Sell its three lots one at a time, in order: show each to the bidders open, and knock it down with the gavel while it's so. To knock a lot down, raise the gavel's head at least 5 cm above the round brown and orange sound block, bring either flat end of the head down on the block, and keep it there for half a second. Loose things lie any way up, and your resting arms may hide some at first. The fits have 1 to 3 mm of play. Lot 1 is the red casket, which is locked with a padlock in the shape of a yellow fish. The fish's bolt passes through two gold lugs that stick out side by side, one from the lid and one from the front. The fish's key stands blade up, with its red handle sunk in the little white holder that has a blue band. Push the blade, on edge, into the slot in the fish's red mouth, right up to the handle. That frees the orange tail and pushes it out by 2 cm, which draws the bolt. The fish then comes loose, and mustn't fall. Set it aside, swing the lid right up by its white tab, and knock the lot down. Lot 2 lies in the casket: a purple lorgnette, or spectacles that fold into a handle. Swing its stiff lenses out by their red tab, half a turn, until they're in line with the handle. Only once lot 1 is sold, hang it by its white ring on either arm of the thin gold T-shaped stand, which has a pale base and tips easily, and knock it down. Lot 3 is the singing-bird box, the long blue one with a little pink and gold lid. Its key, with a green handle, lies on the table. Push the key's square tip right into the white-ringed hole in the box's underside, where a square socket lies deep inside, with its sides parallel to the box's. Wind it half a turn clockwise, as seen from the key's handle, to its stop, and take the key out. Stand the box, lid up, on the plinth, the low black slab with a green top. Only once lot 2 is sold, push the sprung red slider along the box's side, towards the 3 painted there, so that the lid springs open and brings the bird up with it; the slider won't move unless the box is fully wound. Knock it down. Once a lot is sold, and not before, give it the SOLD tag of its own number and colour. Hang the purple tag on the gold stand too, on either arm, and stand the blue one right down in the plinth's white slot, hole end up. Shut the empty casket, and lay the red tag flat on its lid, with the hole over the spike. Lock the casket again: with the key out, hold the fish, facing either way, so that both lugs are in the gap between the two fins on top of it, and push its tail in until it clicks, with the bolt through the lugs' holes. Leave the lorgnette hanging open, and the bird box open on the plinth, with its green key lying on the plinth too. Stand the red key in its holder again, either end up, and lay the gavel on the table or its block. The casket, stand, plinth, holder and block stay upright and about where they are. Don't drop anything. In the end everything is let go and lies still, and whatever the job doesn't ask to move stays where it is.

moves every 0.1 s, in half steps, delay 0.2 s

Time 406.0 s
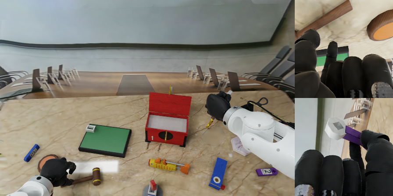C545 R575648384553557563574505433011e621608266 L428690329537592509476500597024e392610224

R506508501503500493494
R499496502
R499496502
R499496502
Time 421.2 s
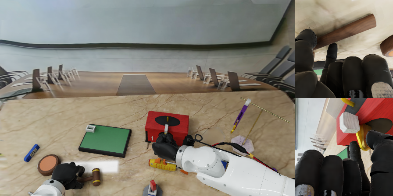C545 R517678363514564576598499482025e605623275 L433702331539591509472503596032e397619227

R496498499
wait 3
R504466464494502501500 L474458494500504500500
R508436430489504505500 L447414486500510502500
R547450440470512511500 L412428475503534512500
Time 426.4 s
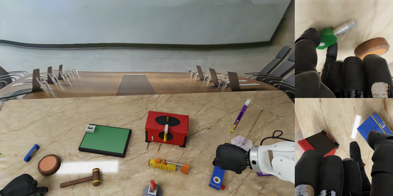C545 R573686342507599515589500455025e629599256 L397700314524597489541500591022e388604232

L500436498
L500462498
L500488498
hold
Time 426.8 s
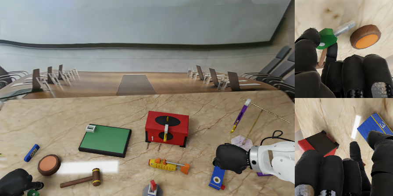C545 R573686342507599515589500455025e629599256 L397691314523597490541500591022e385596231

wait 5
L547484518
L596468535500502500490
L627458542500506498490
L629460542500506498490
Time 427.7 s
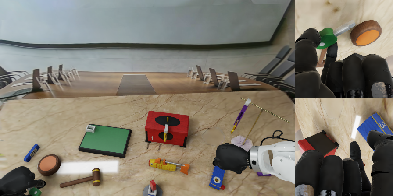C545 R573686342507599515589500455025e629599256 L408688318522597488541501591022e385595232

L631462541503506497490
L636464538503506497490
L640472529503504497490
L643478522503504495490
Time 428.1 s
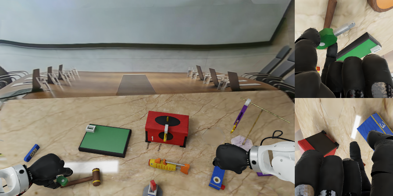C545 R573686342507599515589500455025e629599256 L430683324521597487544503590022e386599232

L643484514503506495490
L643484514503506495490
L645484513501504496490
L645486513501504496490
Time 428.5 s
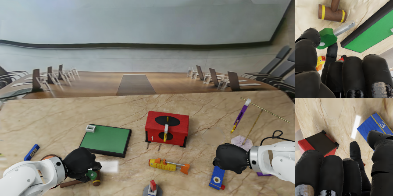C545 R573686342507599515589500455025e629599256 L460680327521597487546502589022e394615236

L647484513503506495490
L647484513503506495490
L647484513501506496490
L646486511501506496490
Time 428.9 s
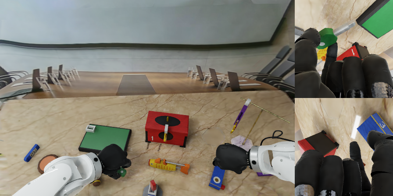C545 R573686342507599515589500455025e629599256 L483679329521597487548502588022e405627242

L644488511
L644488509500504498490
L645494503500506498490
L642500500501506498490
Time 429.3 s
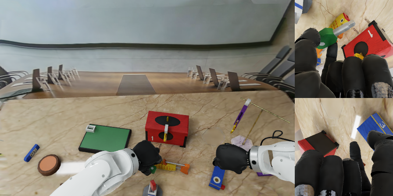C545 R573686342507599515589500455025e629599256 L511677331521597486550502587022e422638252

L622532469500506498490
L606556442
L570578440
L549582454
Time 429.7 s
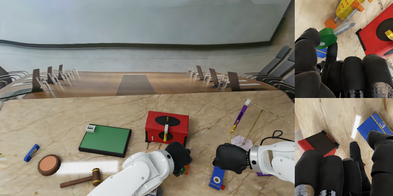C545 R573686342507599515589500455025e629599256 L536684325522597486553500585022e438643256

L520580479
L508574490
L500556498
L500542498
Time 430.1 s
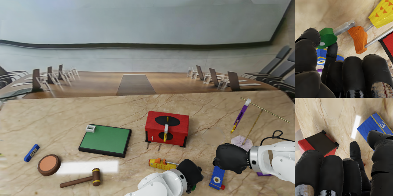C545 R573686342507599515589500455025e629599256 L540697321522596486553500585022e442645254

L504520499
L502508500
hold
hold
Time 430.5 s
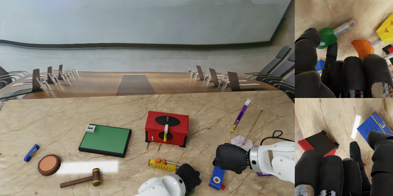C545 R573686342507599515589500455025e629599256 L540702321522596485553501585022e444645253

hold
L502502500500502500524
L502502500500502500524
L500502500500502500517
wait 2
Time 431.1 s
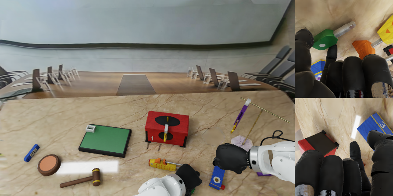C545 R573686342507599515589500455025e629599256 L540703321522596485554501584038e443645254

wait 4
L487450505500496500500
L476400510500494502500
L474368504505480503500
L475368489506466509500
